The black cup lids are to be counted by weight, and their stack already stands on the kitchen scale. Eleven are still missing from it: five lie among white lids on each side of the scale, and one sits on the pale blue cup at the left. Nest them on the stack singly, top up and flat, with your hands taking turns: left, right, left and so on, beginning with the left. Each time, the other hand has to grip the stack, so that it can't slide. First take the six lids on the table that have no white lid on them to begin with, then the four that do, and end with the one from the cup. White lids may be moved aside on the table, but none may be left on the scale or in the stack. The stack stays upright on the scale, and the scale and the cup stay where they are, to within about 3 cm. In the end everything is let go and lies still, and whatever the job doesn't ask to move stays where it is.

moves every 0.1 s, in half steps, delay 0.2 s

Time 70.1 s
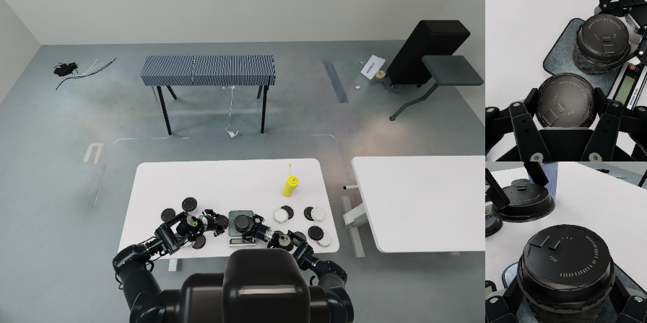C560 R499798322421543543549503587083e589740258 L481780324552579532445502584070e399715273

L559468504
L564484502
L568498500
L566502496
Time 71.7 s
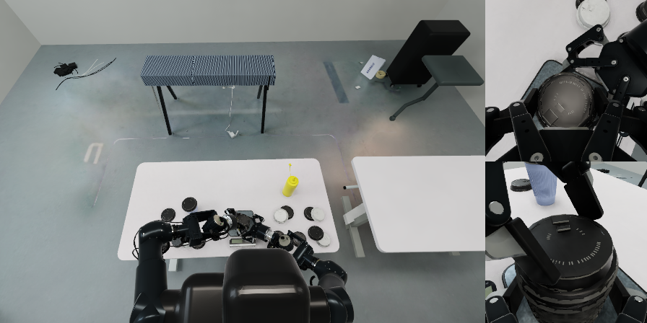C560 R499798322421543543549503587083e589740258 L504783325552578534447499585070e417706291

L504500498500500500519e506486508
L503498501502502499513
L505498498
hold
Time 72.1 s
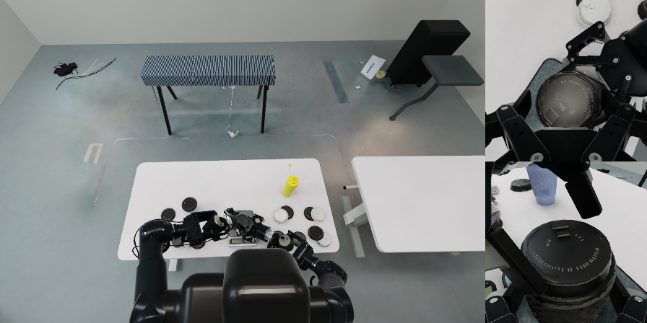C560 R499798322421543543549503587083e589740258 L504784325552578534446499584087e418705292

hold
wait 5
R500500500500500500514 L491498495501500497500
L482494490504500494500
R520496486499500498500 L471498489507498490500
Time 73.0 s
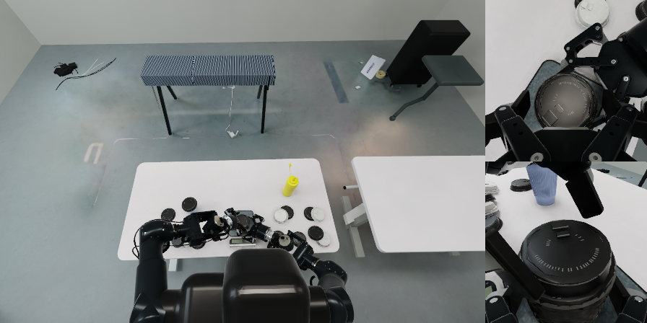C560 R499798322421543543549503587084e590740257 L505783325554577534447500585087e417705291

R543492474498500496500 L468500488509498485500
R566494470494500487500 L470504487507498486500
R570494471490500483500 L470508487506498489500
R565492475491500484500 L475506489506500489500
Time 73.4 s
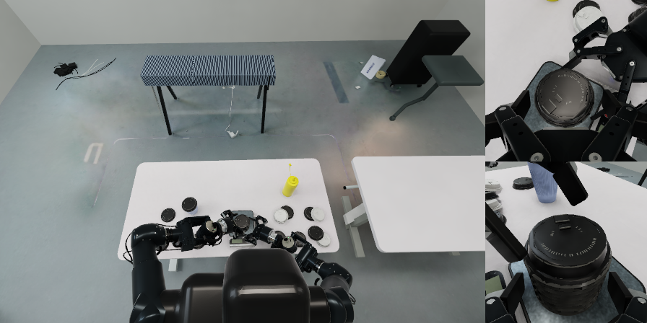C560 R504797319422546542549503587086e594738255 L501782323560570538447500585087e411706288

R566498477491500484500 L478514490506500489500
R571502477492500482500 L480520494508498488500
R573504478491500480500 L480526494508498488500
R544502487492500488500 L485520496503498492500
